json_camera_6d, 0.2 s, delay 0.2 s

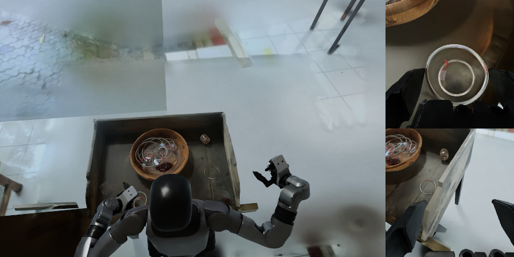R 278 155 896, -44 -24 87, 85 -41 31, 81. L -244 319 1007, 50 11 86, 59 68 -43, 75. Camera 1068, 1 -55 -84
{"right": {"position": [0.278, 0.155, 0.896], "rotation": [-0.282, -0.877, -0.389, 0.854, -0.414, 0.314], "gripper": 0.081}, "left": {"position": [-0.244, 0.319, 1.007], "rotation": [0.634, -0.721, -0.280, 0.586, 0.684, -0.434], "gripper": 0.075}}

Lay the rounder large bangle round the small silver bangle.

{"right": {"position": [0.278, 0.155, 0.896], "rotation": [-0.283, -0.877, -0.389, 0.854, -0.415, 0.314], "gripper": 0.081}, "left": {"position": [-0.245, 0.322, 1.007], "rotation": [0.629, -0.729, -0.269, 0.593, 0.674, -0.441], "gripper": 0.065}}
